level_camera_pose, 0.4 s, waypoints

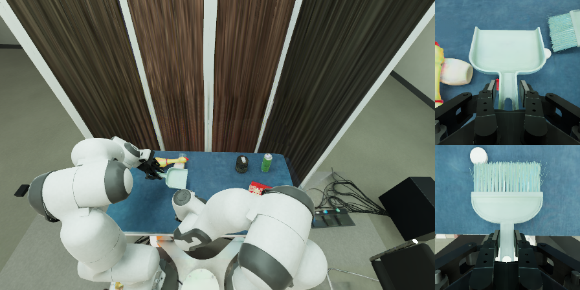R -113 985 339, 0 100 7, 100 0 0, 19. L -302 933 587, 56 83 0, -1 0 -100, 32. Camera 1082, 2 75 66, 100 -3 0
R472746335500600507600500500019 L425733397556583500499500400032

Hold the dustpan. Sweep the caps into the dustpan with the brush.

R470746334500600499600500500000 L412733397555584501501500400000
